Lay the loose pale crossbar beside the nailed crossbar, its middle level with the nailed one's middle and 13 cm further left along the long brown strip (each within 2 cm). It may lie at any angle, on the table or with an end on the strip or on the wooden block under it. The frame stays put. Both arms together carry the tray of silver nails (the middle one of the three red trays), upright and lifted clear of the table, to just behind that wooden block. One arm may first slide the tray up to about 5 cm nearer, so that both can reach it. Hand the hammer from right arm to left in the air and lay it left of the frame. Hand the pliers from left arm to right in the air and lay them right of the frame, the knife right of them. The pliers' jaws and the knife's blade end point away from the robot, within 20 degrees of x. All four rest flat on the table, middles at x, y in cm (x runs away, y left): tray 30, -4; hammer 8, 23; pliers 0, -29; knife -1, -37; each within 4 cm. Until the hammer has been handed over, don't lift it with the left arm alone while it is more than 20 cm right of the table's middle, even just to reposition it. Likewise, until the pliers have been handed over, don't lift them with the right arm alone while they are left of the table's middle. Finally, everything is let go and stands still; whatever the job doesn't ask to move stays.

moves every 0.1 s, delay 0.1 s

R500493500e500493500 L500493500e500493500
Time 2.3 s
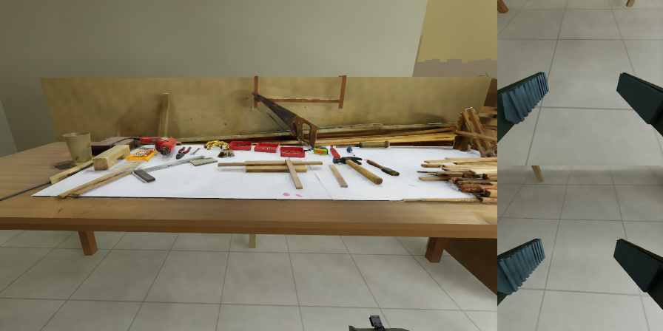C519 R595693393496568574600502503086e605659257 L402709381500567574600501499086e397661242 E500519

R497487499e499486499 L500484502e499486501
R497484498e499482499 L500479502e499482501
R497483499e499482499 L500480502e499482501
R497482499e500482500 L500480502e499482501
R498482499e500482500 L500480502e500482501
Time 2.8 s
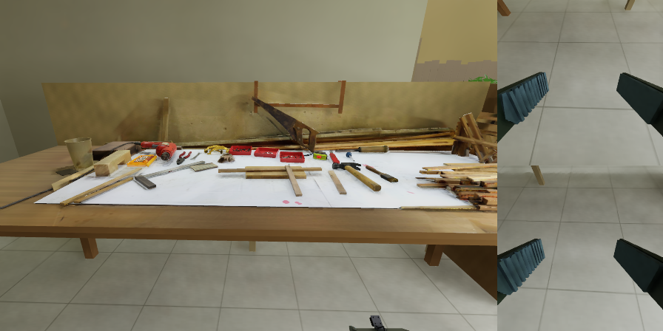C518 R598692390496568573600502503086e609659255 L405709377499567574600501500086e401661238 E500519

R498483499e499482499 L500480502e500482501
R498483499e499482500 L500481501e499482501
R498483499e499482500 L500481501e499482500
R497483499e499482500 L500480502e499482501
R497482499e500482500 L500480502e499482501
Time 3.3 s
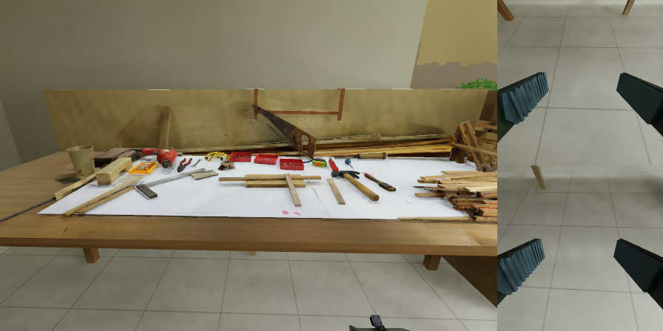C519 R595691392498568574600502501086e603658256 L401708382501567574600501498086e394660243 E500519

R498482500e500482500 L500480502e499482501
R498483500e499483500 L500481501e500482500
R498483499e499483499 L500482500e500482500
R498483499e500482499 L500482500e500482500
R497483499e500482499 L500482500e500482500
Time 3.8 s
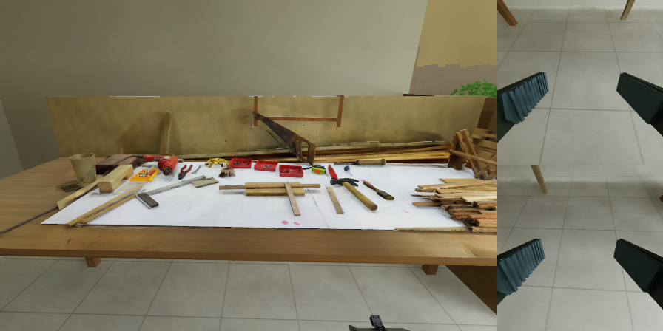C519 R596691392497568574600502502086e604658256 L402708381501567574600501499086e396660242 E500519

R497482499e499482499 L500482500e500482500
R498483499e499483499 L500481500e500482500
R498489499e500488499 L500487500e500488500
R498495499e500495499 L500495500e500495500
R497500499e499498499 Le500498500
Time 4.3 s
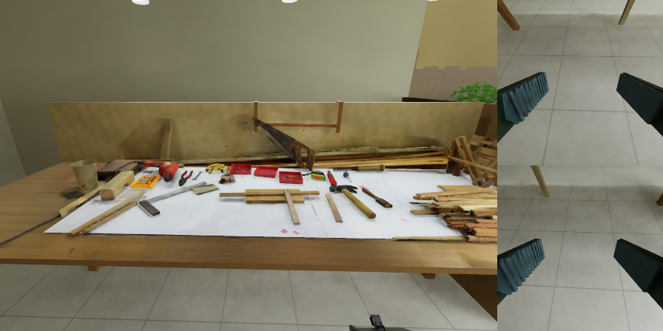C519 R595691394497568574600502502086e605658257 L402707384501567575600501499086e395660244 E500519

R498500499e499499499 Le500498500
R498500499e499499499 Le500498500
R498500499e499499499 Le500498500
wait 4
R507494491499500502500 L492492492499500498500
R515488482499500503500 L485485484499500497500
R528481470498500504500 L473475473498501495500
R535476460497499506500 L466468464496501493500
R541472455497499507500 L460464460496501493500
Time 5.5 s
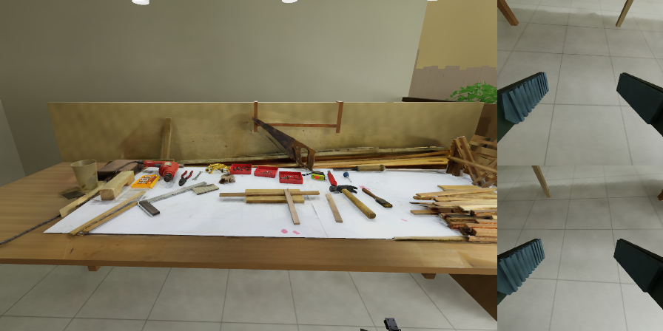C519 R603685384493569572600508502086e612658251 L395699375506568573600493498086e383658238 E500519

R542471454497500507500 L460464459496501493500
R542471454496500507500 L460463458496501492500
R542471453496499507500 L460462458496501492500
R542471453497499507500 L460462458496501493500
R541471453497500507500 L460463458496501492500
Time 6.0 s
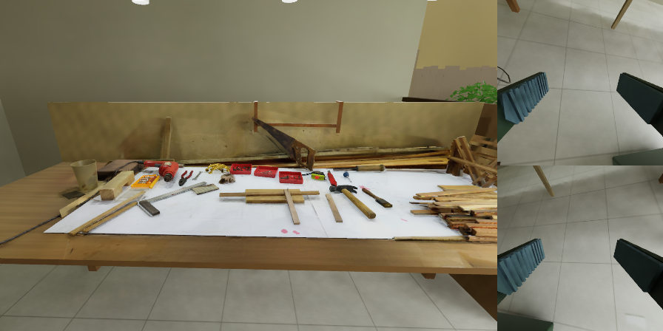C519 R624669360482571568597522503086e632652235 L373679354517572568598479497086e354643222 E500519

R541471453497500507500 L461463458496501492500
R541470454497499508500 L461463458496501493500
R540467454496499507500 L463460459496501493500
R538464455496500506500 L466456460495500493500
R532458459496500504500 L472451464495500495500
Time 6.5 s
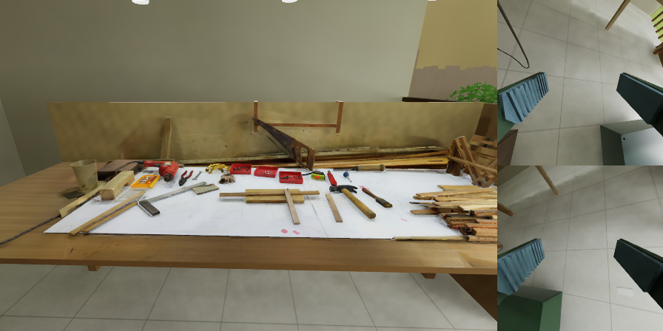C519 R645652336471572563593536502086e648640219 L353658332529573562593465498086e335620205 E500519

R527452461495499503500 L477446468495501496500
R517444468495499501500 L486440475495501499500
R509438475495499499500 L494435481495501501500
R497435486496499495500 L505434490496501504500
R488434494496499493500 L513434497496501506500
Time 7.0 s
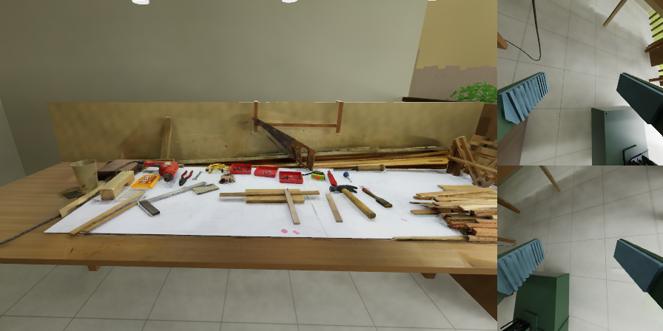C519 R654624319469576556592539499086e665622217 L345627318531578555592462502086e328607205 E500519

R479436502496498491500 L521435504496502508500
R474437508497498490500 L526437509497502509500
R471439512497498489500 L531440512497502510500
R469441515497498488500 L533441515497502511500
R466444515497498488500 L536443516497503511500
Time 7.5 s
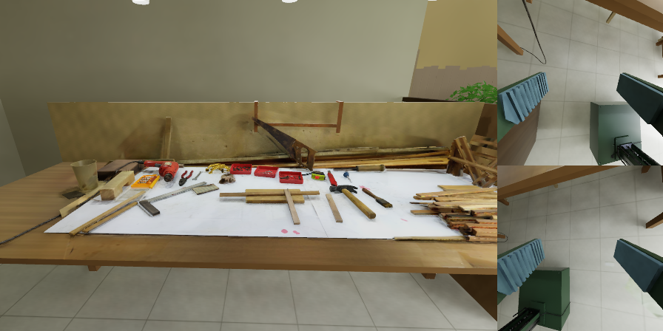C519 R641591322480584550597524499086e685583229 L357595322520585548597475503086e313585230 E500519

R463447515496499489500 L539445516497502511500
R457454515495499490500 L544451517496502511500
R451459516494498490500 L549457517495502510500
R445470515494498492500 L556467516494502508500
R441478515494499493500 L560476515494502507500
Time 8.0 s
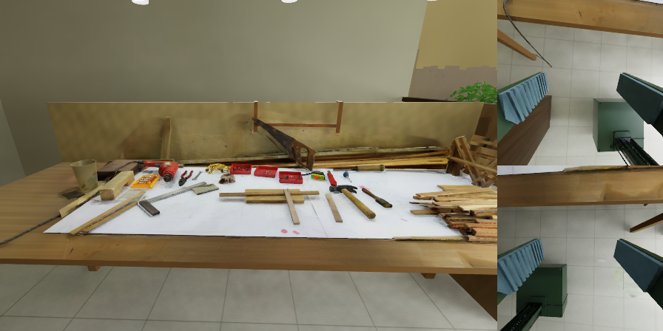C519 R614565331495590543600506500086e677517244 L383568331505592540600494501086e316539264 E500519

R439490514493499494500 L562488514494501505500
R436498513493499496500 L563496513493501504500
R438507510493499498500 L561505511493501503500
R440512510493499499500 L560512510493501502500
R454512507494499499500 L547512507495501501500
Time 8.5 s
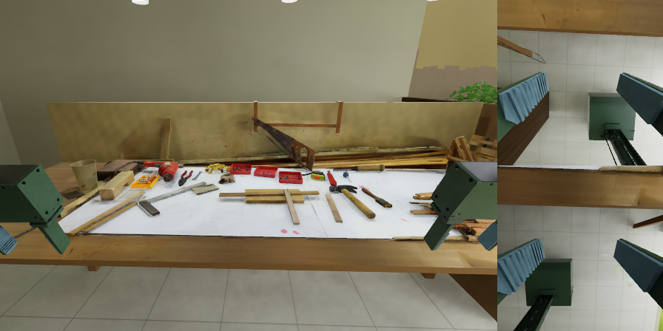C519 R582565338500595531600500500086e654491266 L415567338500596529600500500086e337509284 E500519

R466510505496499499500 L535510505496500500500
R483505502 L517505502
R495501500 L504501500
hold
hold
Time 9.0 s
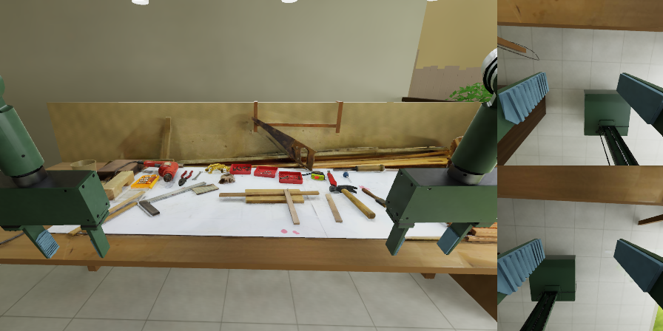C519 R573568339500596527600500501086e643486276 L424569339500597525600500500086e347503292 E500519

B505500500
B510500500
B515500499
B518500499
B519500499
B519500499
B519500500
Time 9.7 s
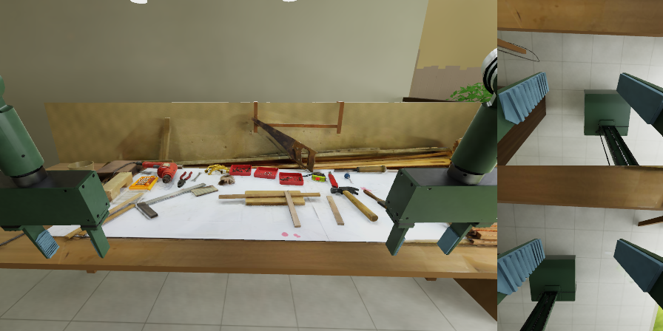C519 R571570339500596527600500501086e641488274 L422572339500597525600500500086e345505291 E500519

B519500500
B519500499
B519500499
B519500499
B519500499
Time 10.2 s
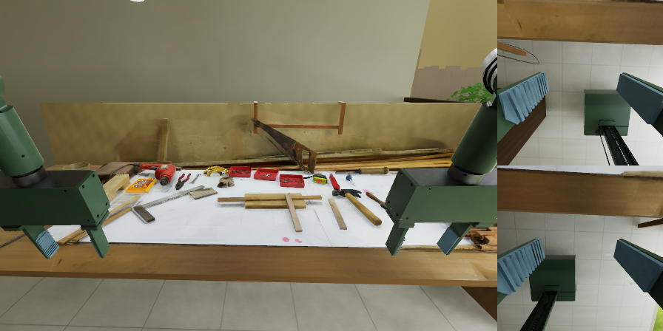C519 R573569338500596527600500502086e644488275 L424571338500597525600500501086e347504289 E500519

B519500499
B519500499
B519500499
B519500499
B519500499
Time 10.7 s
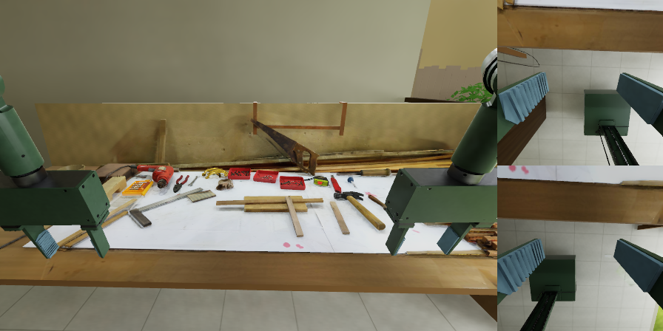C519 R574571340500596527600500501086e644490276 L425573341500597525600500500086e348507293 E500519

B519500499
B519500500
B519500499
B519500499
B519500499
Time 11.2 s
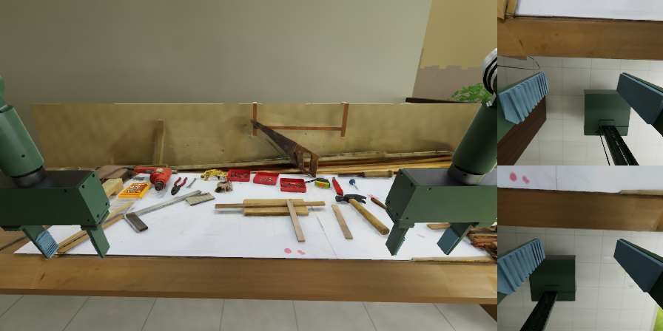C519 R575569340500596527600500502086e646488277 L426571338500597525600500502086e349505289 E500519

B519500499
B519500499
B519500499
B519500499
B519500500
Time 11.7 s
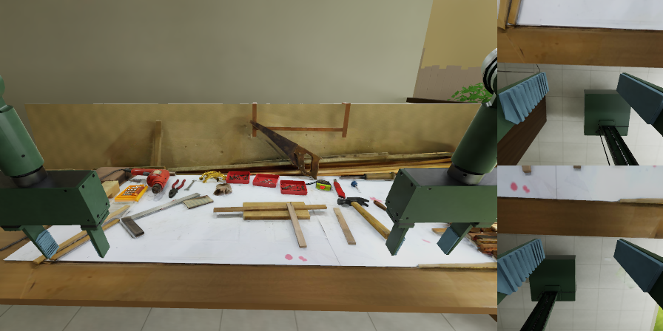C519 R574571341500596527600500501086e644490277 L425573341500597525600500500086e347506292 E500519

B519500499
B519500499
B519500499
B519500499
B519500499
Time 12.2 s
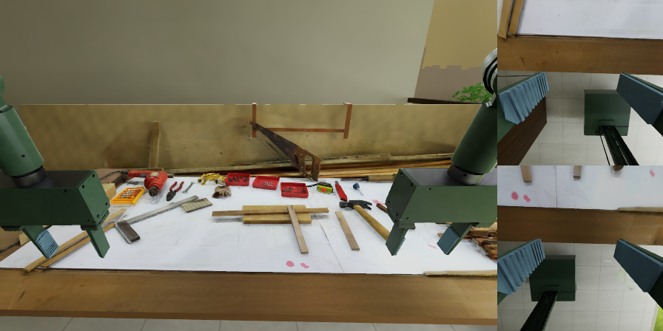C519 R579570342500596527600500502086e649489278 L430572340500597525600500501086e353506291 E500519

B519500499
B519500499
B519500500
B519500499
B519500499
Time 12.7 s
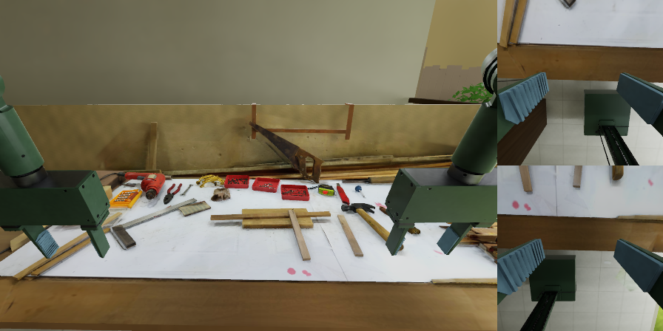C519 R575569336500596527600500501086e645488272 L426571336500597525600500500086e348505288 E500519

B519500499
B519500499
B519500499
B519500500
B519500499
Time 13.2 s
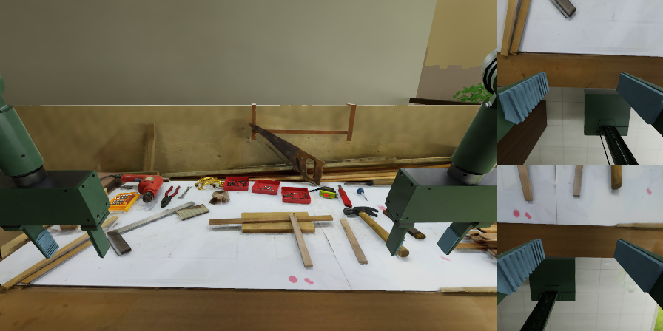C519 R574569341500596527600500502086e645487278 L425571339500597525600500502086e348504289 E500519

B519500499
B519500499
B519500499
B519500499
B519500499
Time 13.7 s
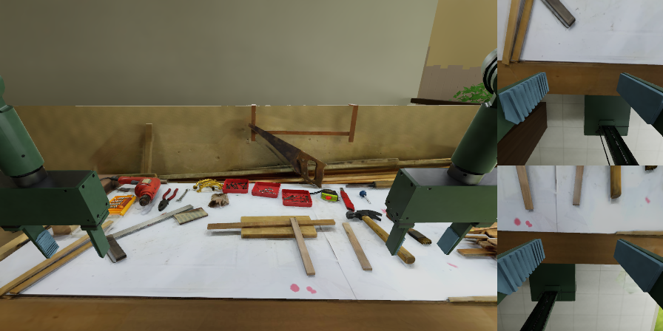C519 R574568340500596527600500502086e644487277 L425570339500597525600500501086e348504289 E500519

B519500499
B519500499
B519500500
B519500499
B519500499
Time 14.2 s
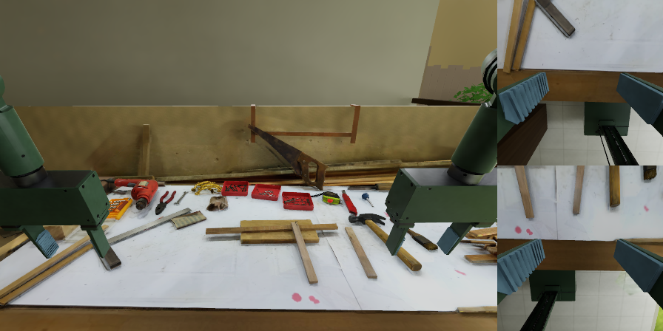C519 R574571339500596527600500502086e644490275 L425573338500597525600500501086e348507289 E500519

B519500499
B519500499
B519499499
B519499499
B519499499
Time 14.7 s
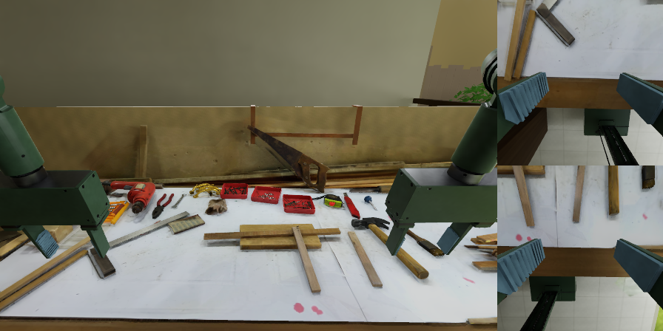C519 R575569338500596527600500502086e646488274 L426571336500597525600500501086e349505287 E500519

B519500499
B519500500
B519500500
B519500499
B519500499
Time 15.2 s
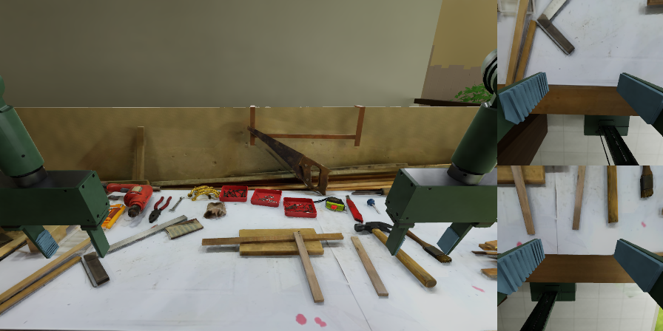C519 R573569339500596527600500502086e643488275 L424571338500597525600500501086e347505289 E500519

B519499499
B519499499
B519499499
B519499499
B519500499
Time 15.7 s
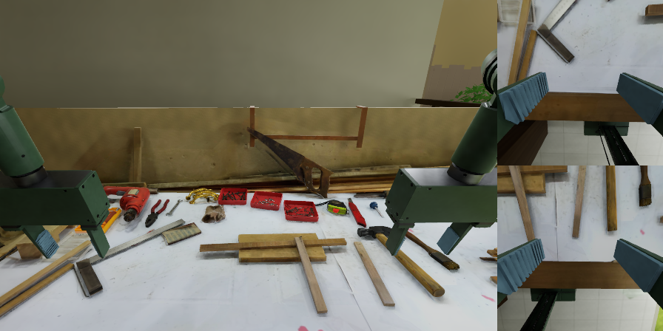C519 R572573342500596527600500500086e641492278 L423575343500597525600500500086e345509296 E500519

B519500499
B519500499
B519500499
B514499500
B509499500
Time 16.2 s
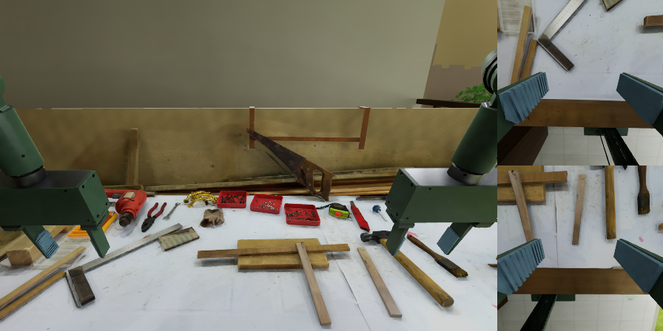C519 R574566335500596527600500501086e644485271 L425568335500597525600500500086e347502286 E500519

hold
hold
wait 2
R500508508499501500494
R500515515499503500494
R500523521498504500485
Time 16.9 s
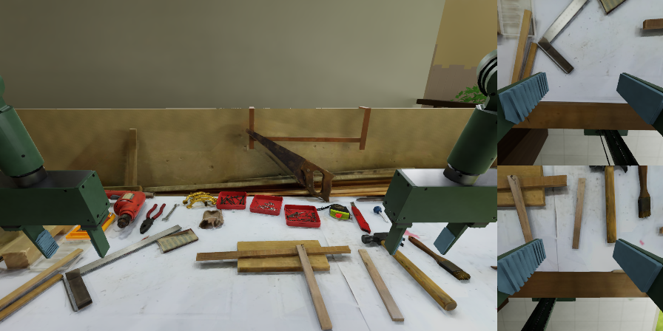C519 R574568337500596527600500500082e643486273 L425568335500597525600500500086e347502286 E500519

R499528525498504500487
R499530527498505500484
R499529527498505500487
R500526523498504500487
R500521518498503500491
